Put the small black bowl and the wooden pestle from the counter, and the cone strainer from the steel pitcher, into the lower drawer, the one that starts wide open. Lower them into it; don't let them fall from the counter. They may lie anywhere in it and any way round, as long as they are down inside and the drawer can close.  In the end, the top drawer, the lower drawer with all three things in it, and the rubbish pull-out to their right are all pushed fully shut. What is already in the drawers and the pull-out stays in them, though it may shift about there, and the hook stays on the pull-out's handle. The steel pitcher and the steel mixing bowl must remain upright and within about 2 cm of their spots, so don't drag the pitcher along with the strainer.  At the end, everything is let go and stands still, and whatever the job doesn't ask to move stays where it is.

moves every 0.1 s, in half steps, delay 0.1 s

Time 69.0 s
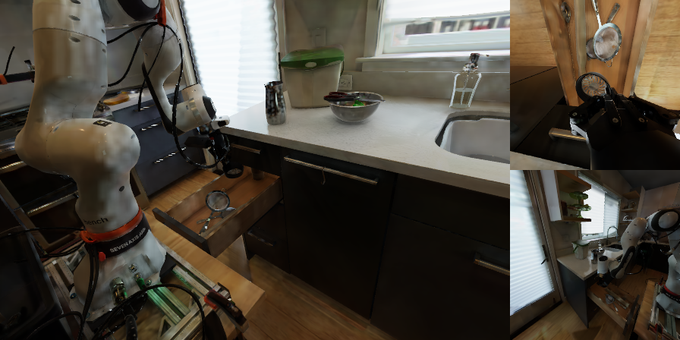C529 R453630488520598499426515566005e425478415

R514568514
R514558514
R514552512
R512546510
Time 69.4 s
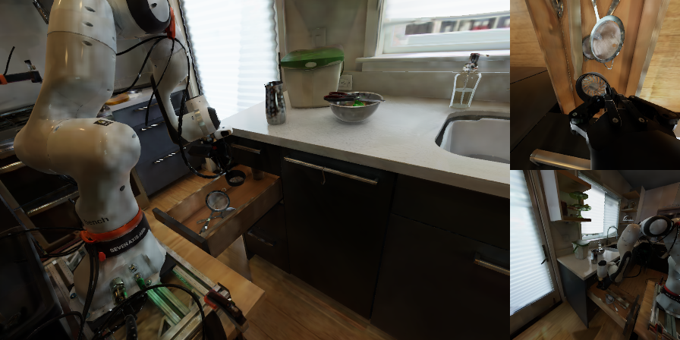C529 R453639489520598499426515566005e426484422

R512540508
R512534508
R512530506
R512528506
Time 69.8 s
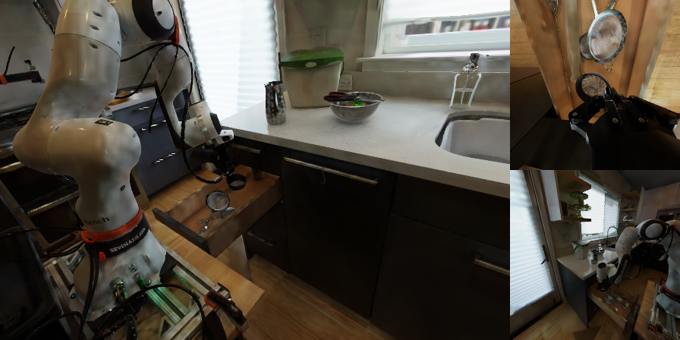C529 R453644490520598499426515566005e426487425

R512528506
R512526506
R512520504
R512514504
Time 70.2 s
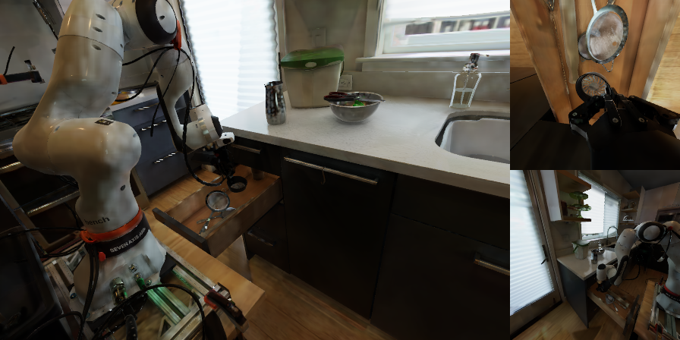C529 R453646490520598499426515566005e427489426

R512510504
R510506504
R510506502
R510506502
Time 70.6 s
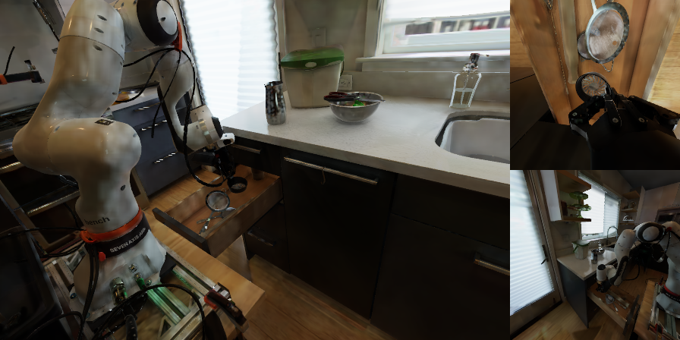C529 R454647490520598499427515566005e427490427

R508506500
R506506500
R502504500
R502500502
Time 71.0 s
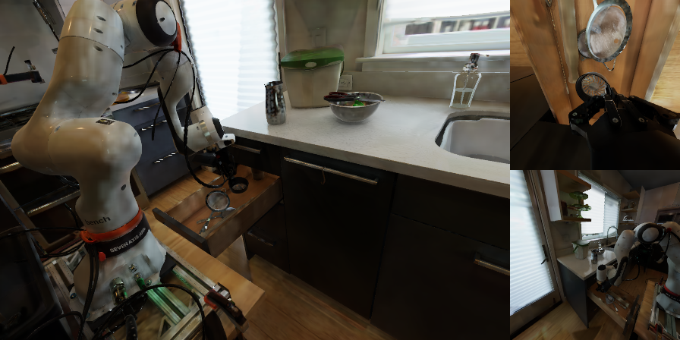C529 R455648490521598500427516566005e426490427

R500498502
hold
hold
hold
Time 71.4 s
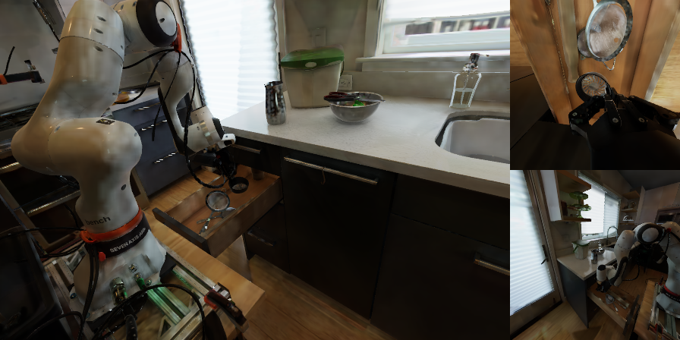C529 R455648491521598500427516566005e426491428

hold
R500504498
R500508498
R500520498
R500530498
R500542500
R500550502
R502538504
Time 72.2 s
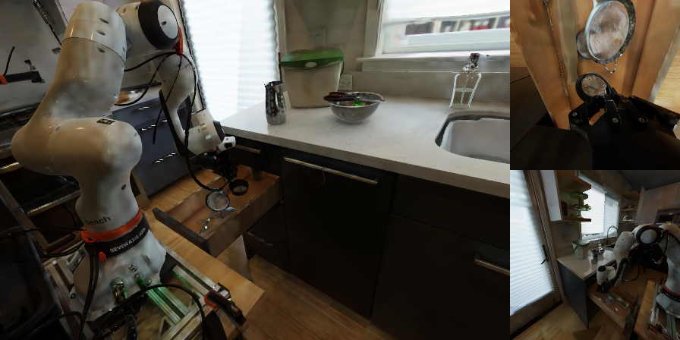C529 R455651490521598500427516566005e426493429

R502538506
R504532506
R504532506
R502524504
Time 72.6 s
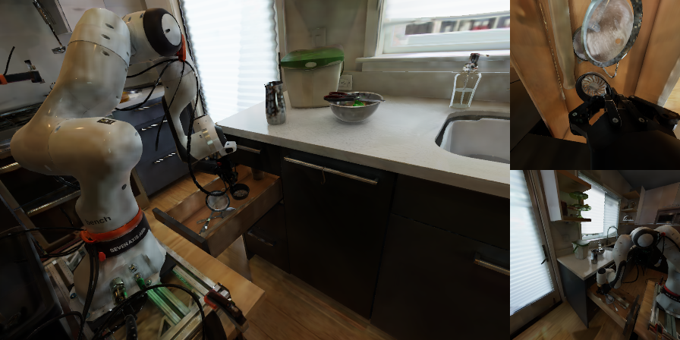C529 R454657490521598500427516566005e426497432

R502522504
R502520504
R502520504
R502522504
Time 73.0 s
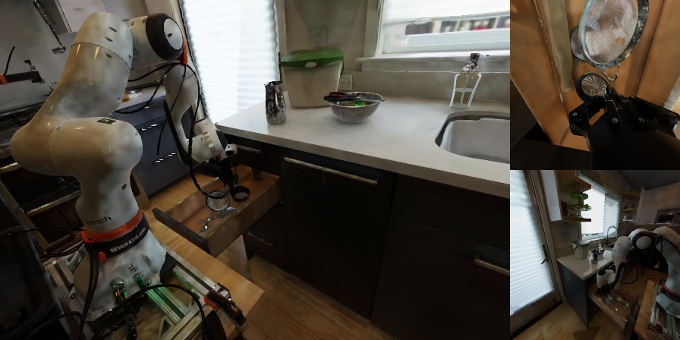C529 R454660490521598500427516566005e426500434

R502518504
R502516504
R502512504
R502508504
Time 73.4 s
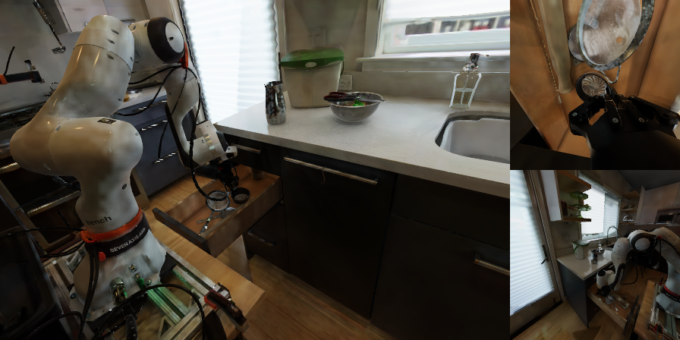C529 R454662490521598500427516566005e426502434

R502506502
R502504502500500500522
R502502502500500500522
R502502502500500500522
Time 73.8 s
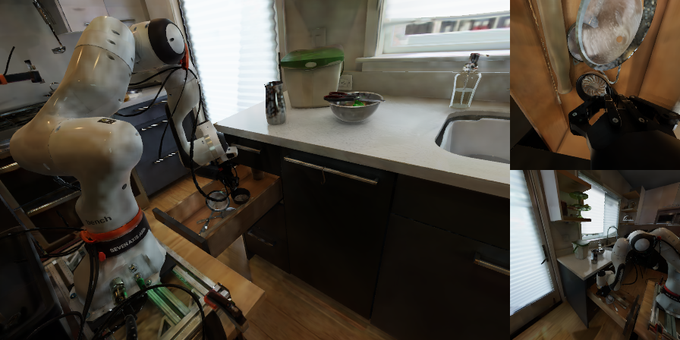C529 R455662490521598500427516566014e426502435

R500502500500500500513
R500502498500500500505
hold
hold
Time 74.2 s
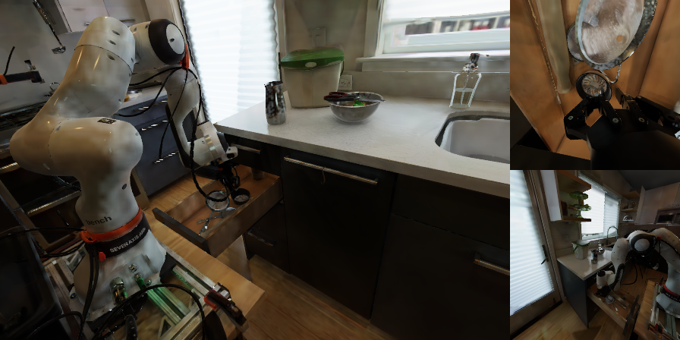C529 R455662490521598500427516566028e426502435

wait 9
R500486500
R500472500
R502432502
R502396502
R488370488496500504472
R473358469492500506472
R448376448488500512475
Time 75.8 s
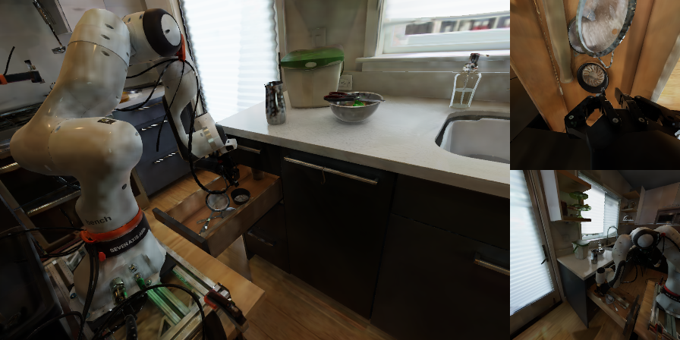C529 R455652494522598503427514567020e425496431

R430400432485498516484
R422424425485498518493
R418440423485498518500
R416448423485498518500
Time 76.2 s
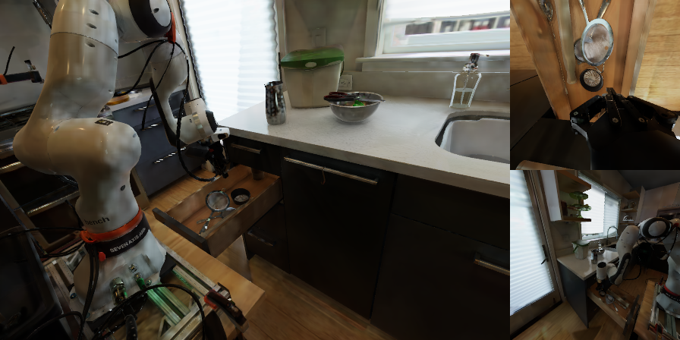C529 R445639489516599499427512568000e425483421

R414448423485496518500
R414446423485496518500
R414444423485496518500
R416444423485496518500
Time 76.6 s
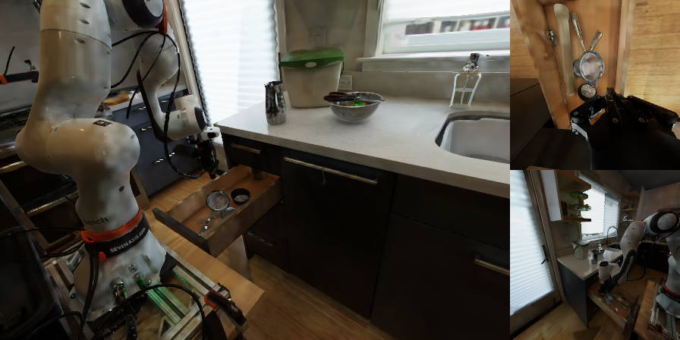C529 R433634482508600495427509567000e423477415

R418444423485496518500
R418444423485496518500
R418446423485496518500
R419450421485496518500
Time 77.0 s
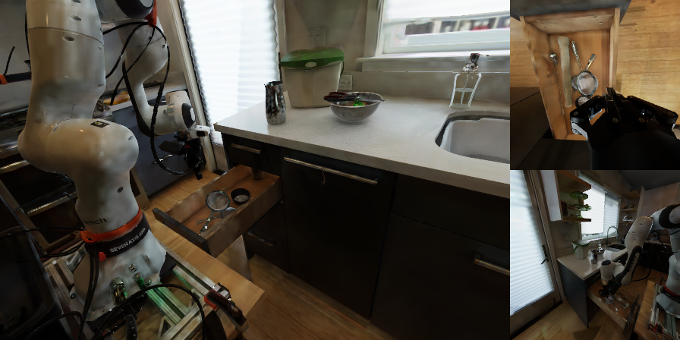C529 R420629475500600491426507567000e421472410

R421454419485496516500
R425458419485496516500
R427464418485496516500
R427470414485494516500
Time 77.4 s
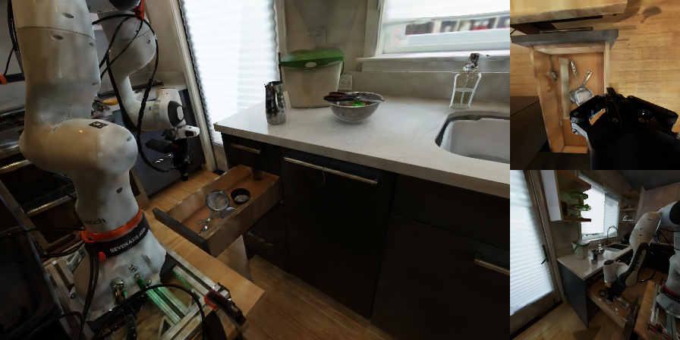C529 R409625468494599486426505567000e418469405

R433476416486494514500
R433484412486494514500
R435490412484496513500
R439494414484496511500
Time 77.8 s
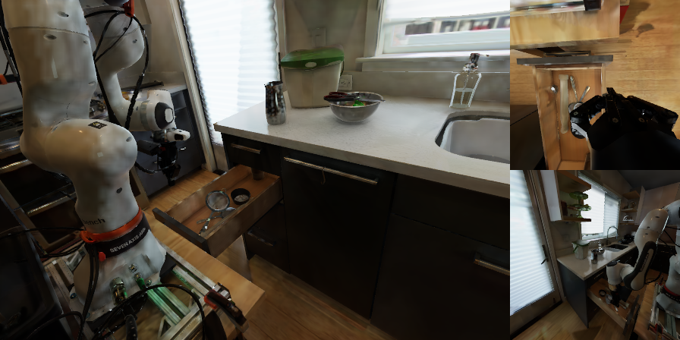C529 R397624458488597480426504567000e415466402

R458492433488496510500
R464494439490496508500
R470494445490496508500
R470496447490494508500
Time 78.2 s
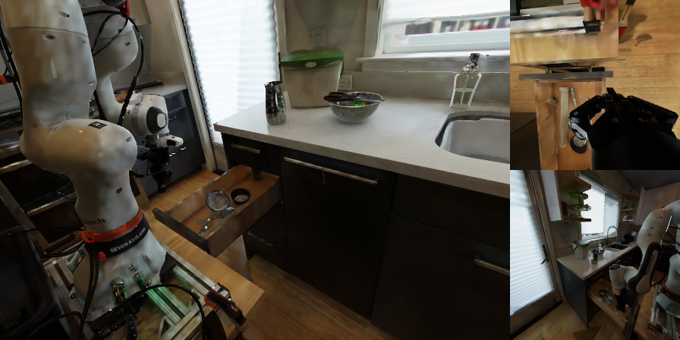C529 R391626450485596476426505567000e414466401

R472496451490494508500
R473496457492494508500
R475496461492496508500
R477496465492496508500
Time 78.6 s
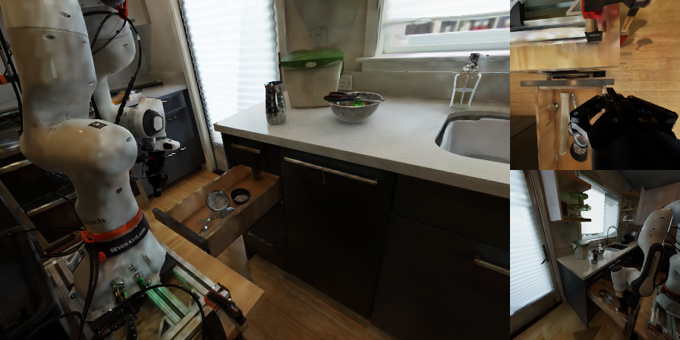C529 R388627446484595473425506566000e413466401

R477496465492496508500
R477498467492496508500
R477498467494496508500
R481496471494496506500
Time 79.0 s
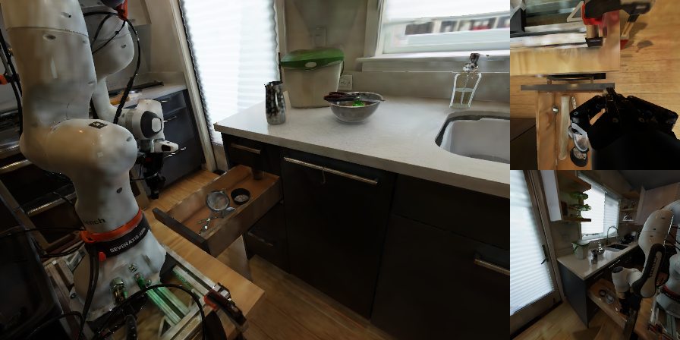C529 R387627444483594472426507566000e413466402

R485494475494496506500
R487494480496496506500
R489494482496496506500
R489494482496496506500
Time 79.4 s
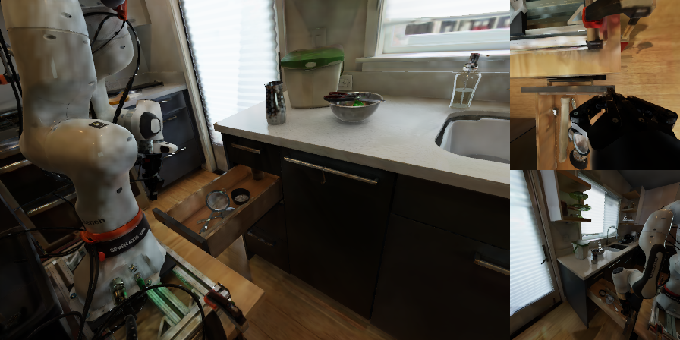C529 R386627443483594471425507566000e413466402

R489494482496496506500
R491494484496496504500
R496494490
R500494496
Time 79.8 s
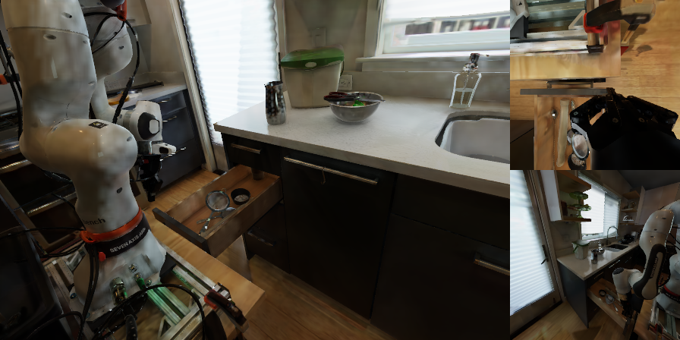C529 R384627441482593469424506565000e412466402

R504494498
R504494500
R504494502
R504496502
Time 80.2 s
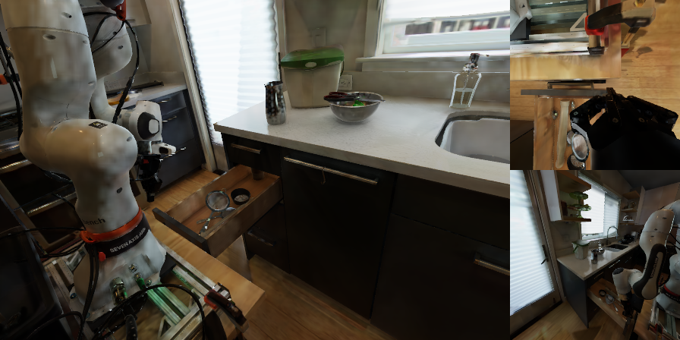C529 R384627441482593469424506564000e412466401

hold
hold
hold
hold
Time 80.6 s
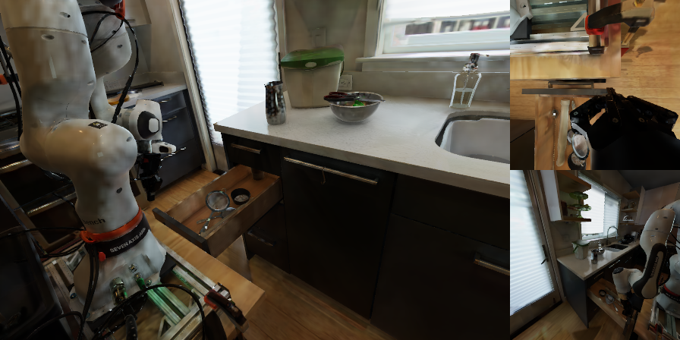C529 R385626441482593469424507564000e412466401

R498508496
R496516496
R490536490
R486556488
R482572487
R480582487
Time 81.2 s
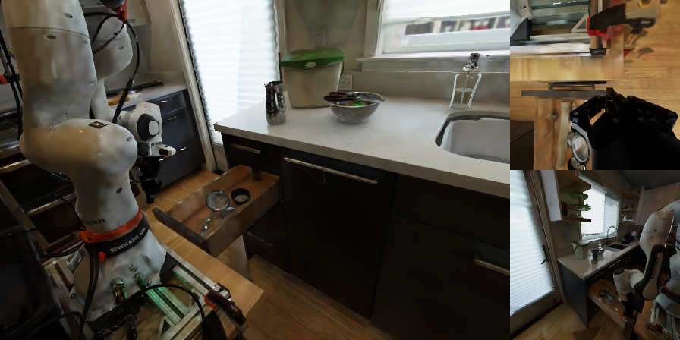C529 R384629439482593468423507564000e413467403

R482584491
R484580495
R490574504
R496568514
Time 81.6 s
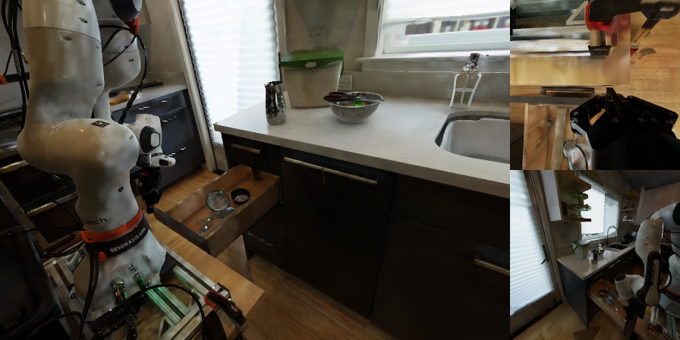C529 R382637435481593468423506563000e415472411

R511554534
R524542551
R536534563504504496500
R546530572506504496500
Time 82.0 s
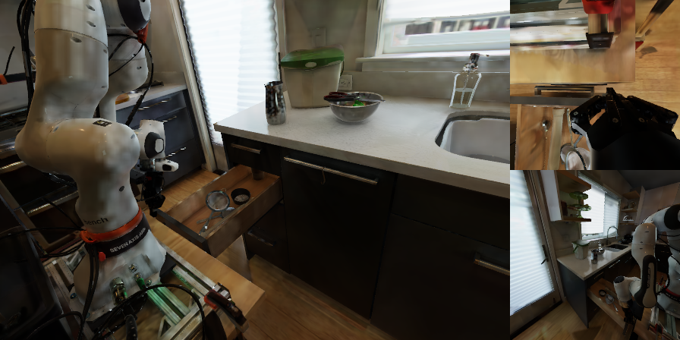C529 R383642437481593468423506564000e416476416

R561528588512502492500
R571528598518502489500
R563528586518500491500
R563528588520502489500
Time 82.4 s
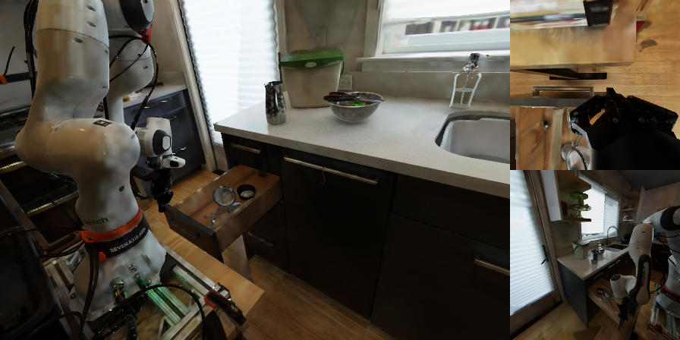C529 R391643447484595473424505565000e417477417

R565530588522500487500
R555530578520500487500
R559530584523500485500
R565530588523502483500
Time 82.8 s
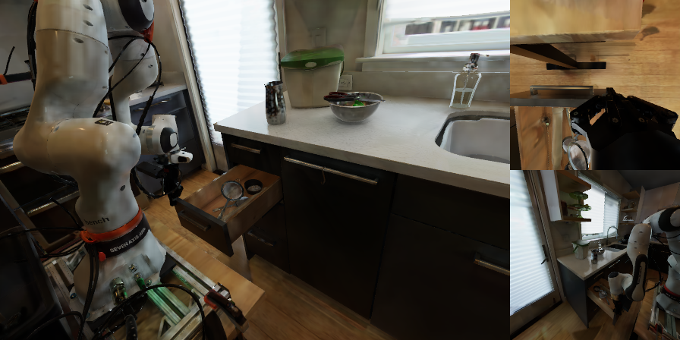C529 R398643455488597480424504565000e417477417

R559530584521502485500
R563528590523502483500
R569530594525502483500
R563530588523502483500
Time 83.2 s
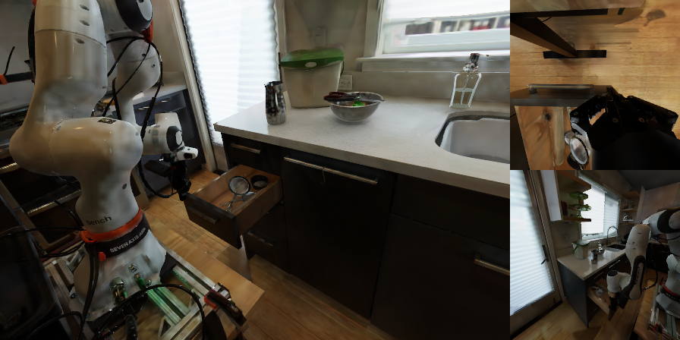C529 R406644463494599488424503565000e415479419

R567530592525502483500
R569528596525502481500
R563528588523502483500
R567528592525502481500
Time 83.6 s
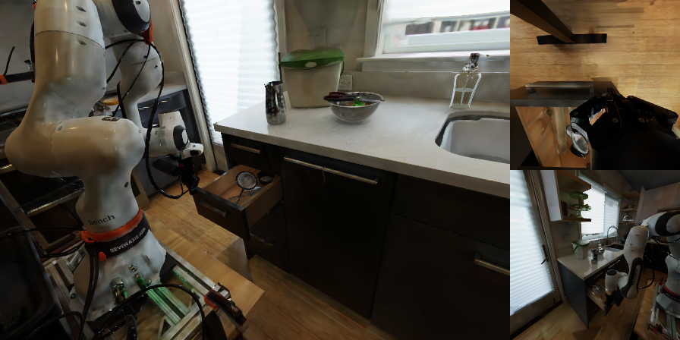C529 R414645473501600498424502565000e413481421

R571528596525500481500
R565526590523500483500
R569526594525500481500
R573526598527500481500
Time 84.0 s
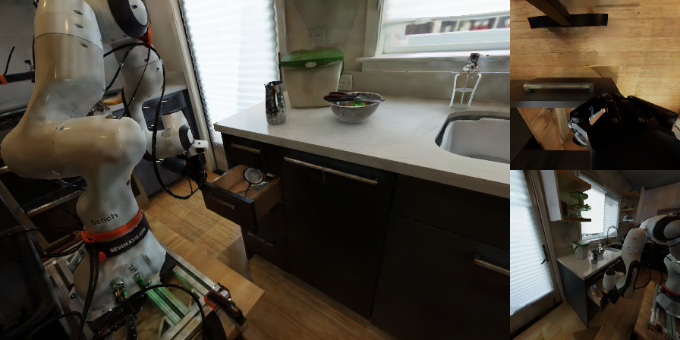C529 R422646482508599507425502566000e409484425

R567526592525500481500
R571526596525498481500
R573526598525498479500
R567524592523498481500
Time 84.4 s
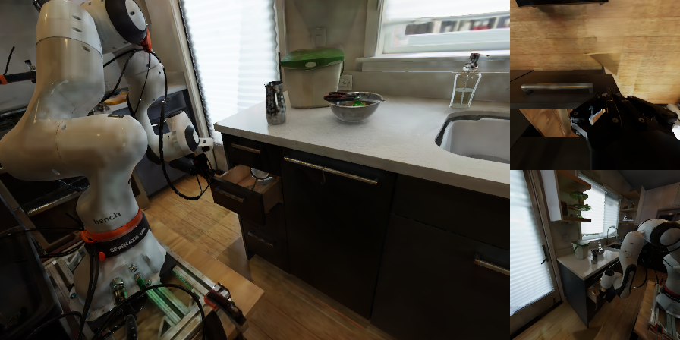C529 R431646492515598516425501566000e405489429

R571524596525498481500
R573522598525498481500
R563520588523498483500
R565520590521498483500
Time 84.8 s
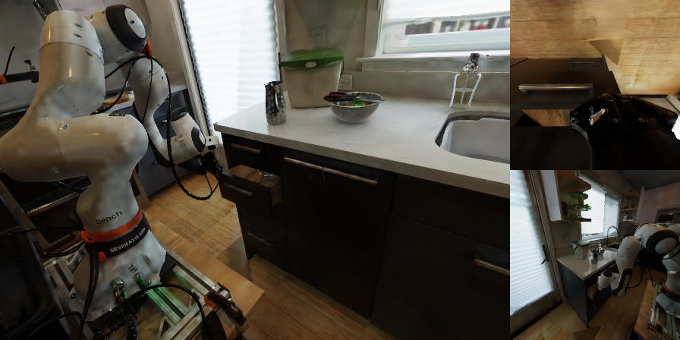C529 R439647502522595524425501566000e403495433

R563518588521498483500
R552518574518498487500
R548516572516498489500
R544516565512498490500
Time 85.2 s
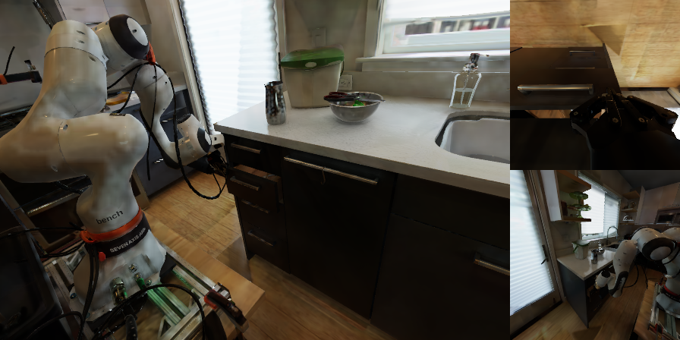C529 R447648510527591530425501566000e402501436

R536514557510498492500
R534512555510498492500
R532512551508498494500
R530512549508498494500
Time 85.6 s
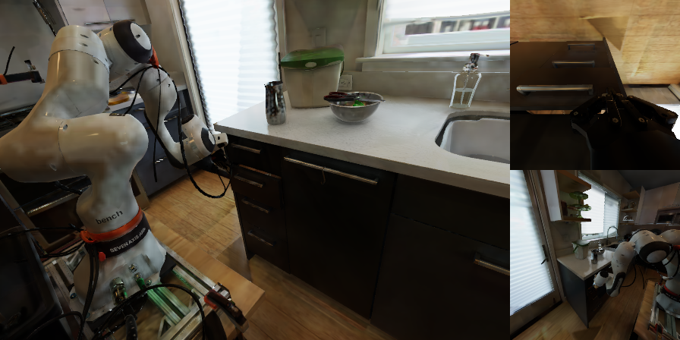C529 R451648515529590532425501566000e402504438

R527512543506498494500
R525512541506498494500
R523512541506498496500
R523512539504498496500
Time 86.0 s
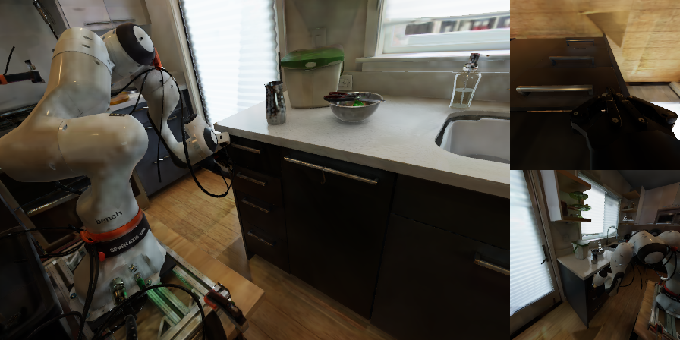C529 R453648518530589533425500566000e403505439

R523512541
R521512537
R515512531
R513510528504496496500
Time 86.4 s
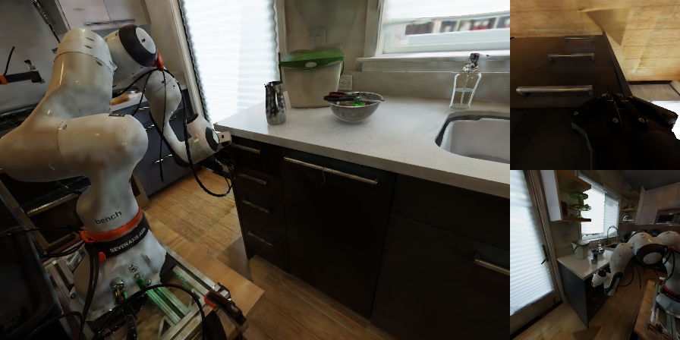C529 R454648519530589533426500567000e404506439

R515510529504496496500
R515510529504496496500
R515510529504496496500
R515510529504496496500
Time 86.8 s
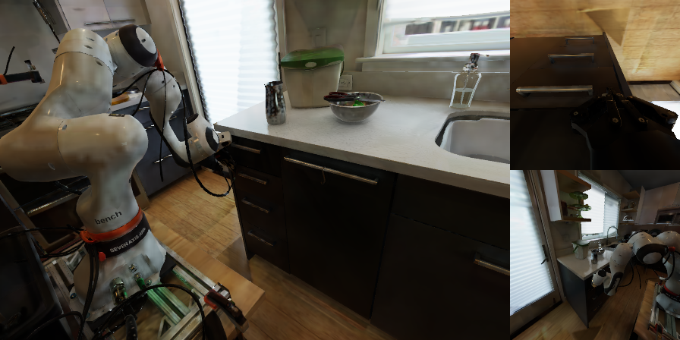C529 R454648519530589533426500567000e404506439

R515510529504496496500
R515510529504496496500
R509508522504496496500
R504506514504496496500
R486498496502496496500
R469490477502496496500
R451478456500496498540
R438468436498498502540
R448470442500498502540
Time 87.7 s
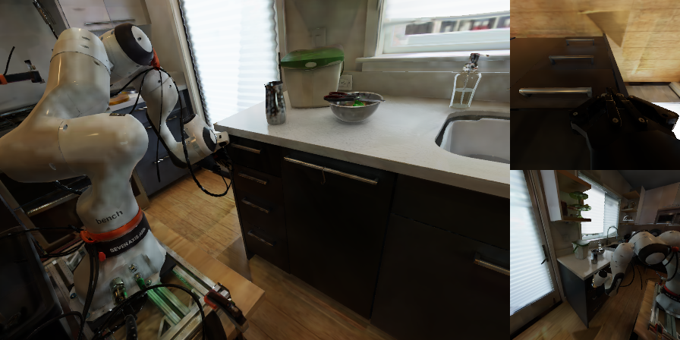C529 R449647516530590533425501566011e401504437

R452464440498500504540
R458464443498500504540
R460464443498500504540
R469472455498500502540
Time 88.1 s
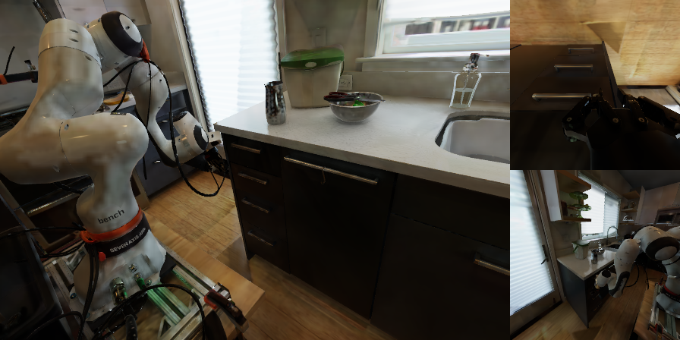C529 R443643509528591531425500566040e398498434

R473476461498500502540
R477480465498500502533
R479482467498500502525
R481484469498500500516
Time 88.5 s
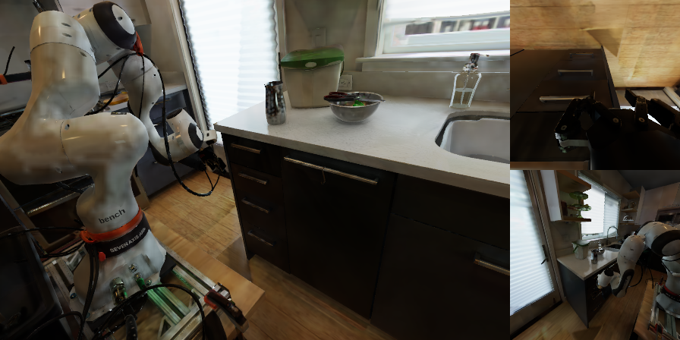C529 R439640505526592530425500566073e397493431

R483486473498500500508
R485488475
R487488478496500500500
R489488478
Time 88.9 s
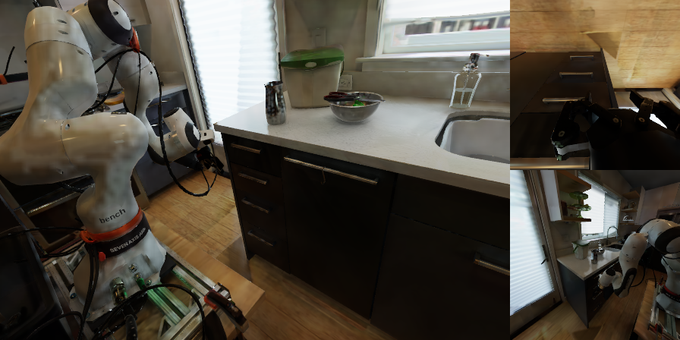C529 R437639502525592529425499566085e396490429

R491490482
R492492486
R496494488
R498496492
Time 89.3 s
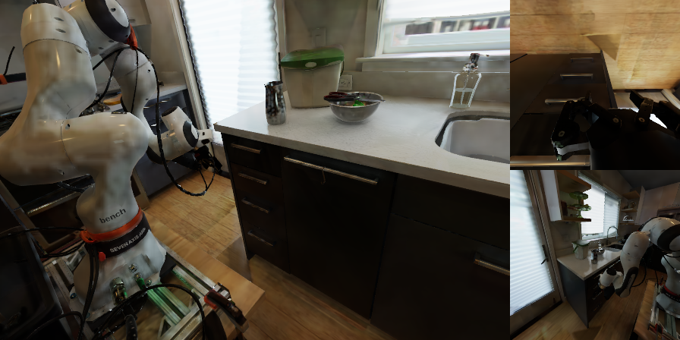C529 R435637500524593529425499566085e396488427

R500498492
R500498494
R500498494
R500498496
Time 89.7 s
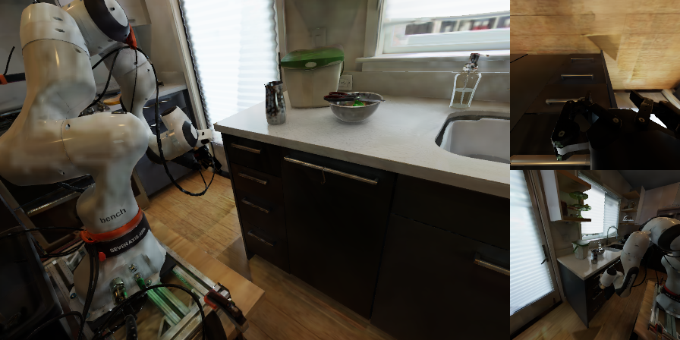C529 R435637499524593528424500566085e396488427

hold
hold
hold
hold
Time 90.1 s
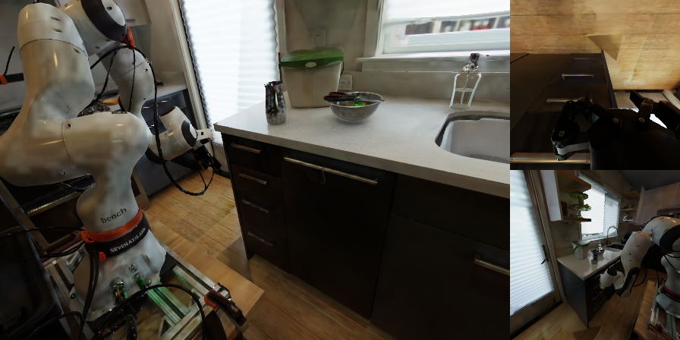C529 R435637499525593528425500566085e394488427

hold
hold
hold
hold
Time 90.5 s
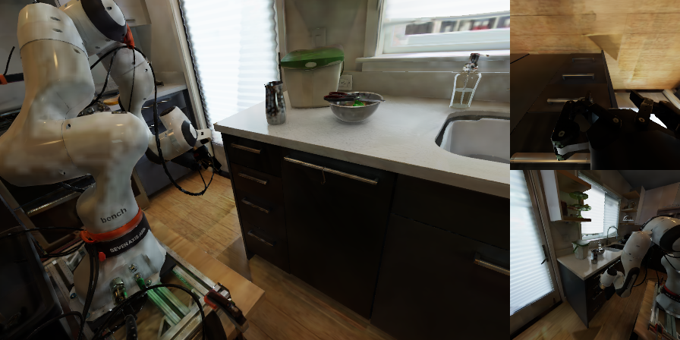C529 R435637499525593528425500566085e394488427

hold
hold
hold
hold
